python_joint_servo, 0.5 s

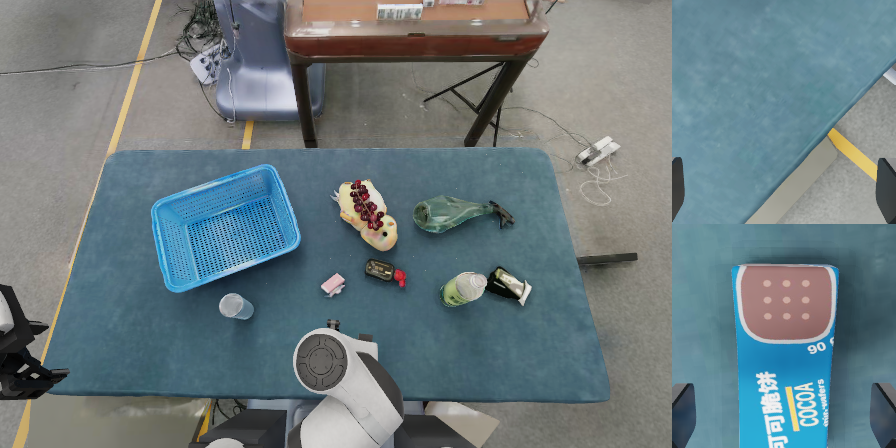R joints 34 -5 12 -163 2 159 93, 259 13 86, 1 0 -100, -100 8 -1, 78. L joints 24 -40 15 -152 11 112 35, 253 471 309, 0 0 -100, -75 -66 0, 85. Camera 271 -22 872, 36 4 -93, 3 -100 -3
right.servo_j([0.587, -0.083, 0.212, -2.838, 0.036, 2.769, 1.631])
right.gripper.move(0.078)
left.servo_j([0.427, -0.707, 0.258, -2.660, 0.185, 1.962, 0.617])
left.gripper.move(0.085)

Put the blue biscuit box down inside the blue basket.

right.servo_j([0.584, -0.044, 0.211, -2.820, 0.015, 2.777, 1.646])
